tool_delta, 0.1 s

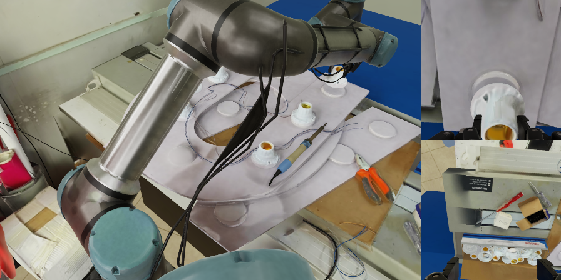R 567 293 174, 33 87 37, -78 3 63, 88. L 424 600 947, 22 94 27, -77 0 64, 43. Camera 768, 0 70 72, 100 0 0

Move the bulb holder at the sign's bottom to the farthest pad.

L499496506500500500482
